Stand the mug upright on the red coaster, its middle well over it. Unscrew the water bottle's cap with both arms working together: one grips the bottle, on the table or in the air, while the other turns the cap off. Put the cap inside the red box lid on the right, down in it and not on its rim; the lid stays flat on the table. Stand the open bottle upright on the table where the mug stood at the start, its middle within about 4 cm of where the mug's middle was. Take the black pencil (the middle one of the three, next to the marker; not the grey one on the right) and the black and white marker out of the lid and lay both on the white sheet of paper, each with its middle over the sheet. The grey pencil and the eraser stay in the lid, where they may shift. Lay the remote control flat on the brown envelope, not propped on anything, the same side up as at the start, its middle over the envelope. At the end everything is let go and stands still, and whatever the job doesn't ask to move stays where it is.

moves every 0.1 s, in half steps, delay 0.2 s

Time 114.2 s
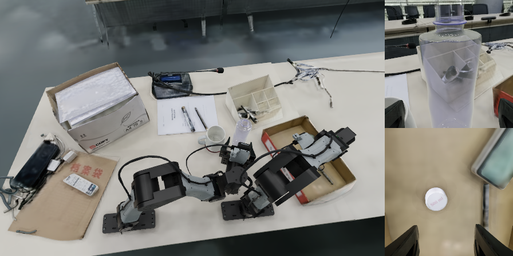C561 R610716332513598516591482538050 L543695347528506596596501472080

hold
hold
hold
hold
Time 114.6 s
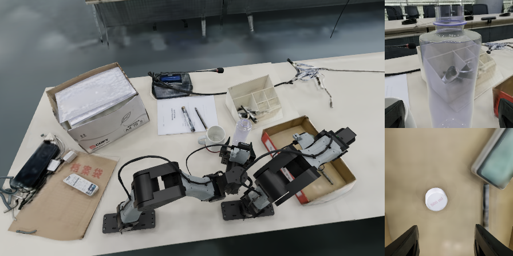C561 R610716332513598516591482538050 L543695347528506596596501472080

hold
hold
hold
hold
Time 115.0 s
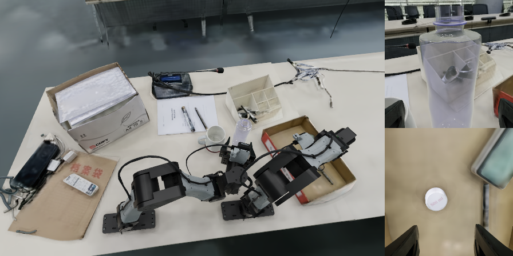C561 R610716332513598516591482538050 L543695347528506596596501472080

hold
hold
hold
hold
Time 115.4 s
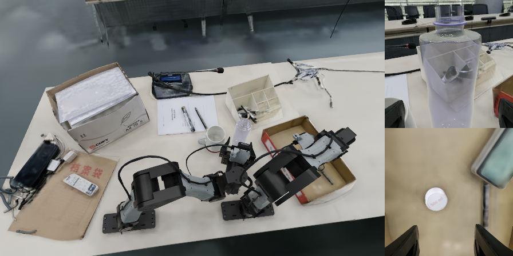C561 R610716332513598516591482538050 L543695347528506596596501472080

done
